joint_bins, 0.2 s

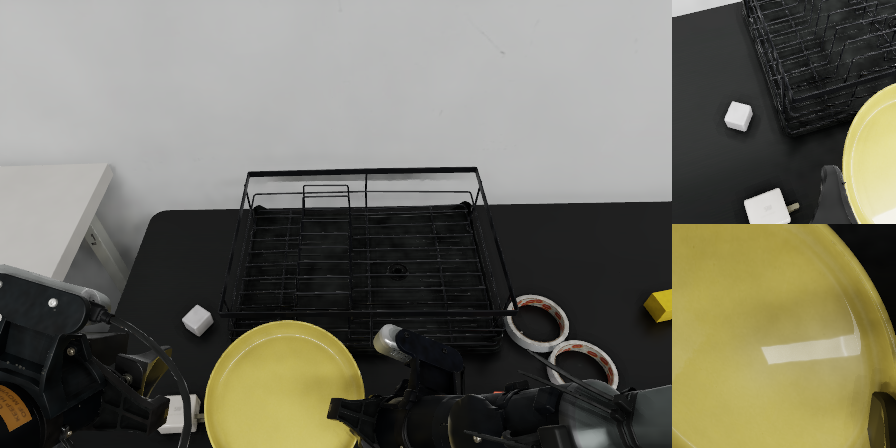R joints 60 106 -43 49 -6 21, 218 31 121, 36 47 -80, -10 -84 -54, 3. L joints -14 41 -27 -6 31 7, 224 229 293, 71 -25 -66, -35 -94 -2, 38. Camera 13 40 679, 68 2 -73, -2 -100 -4

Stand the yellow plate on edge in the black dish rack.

134 125 141 124 98 145 0 123 159 107 123 135 141 71
